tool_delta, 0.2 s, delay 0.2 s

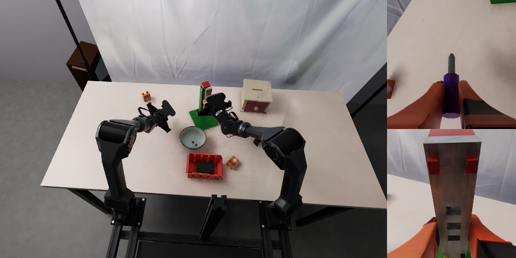R 82 764 653, -35 34 87, 93 0 37, 28. L -131 872 646, 21 69 69, 60 47 -65, 15. Camera 943, 2 84 54, 100 -2 0

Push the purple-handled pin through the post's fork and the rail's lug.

R499500500500499501472 L516525488480483500485
